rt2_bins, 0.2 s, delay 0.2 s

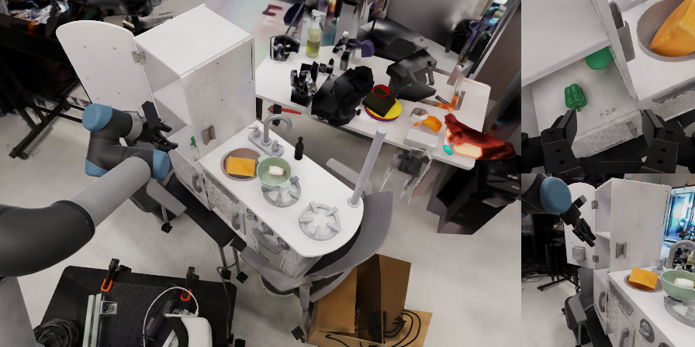R 742 82 409, 53 -35 -77, -77 -59 -25, 57. Camera 47 -404 1304, 56 14 -81, 24 -97 -1

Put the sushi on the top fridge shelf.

0 114 128 132 133 132 121 83
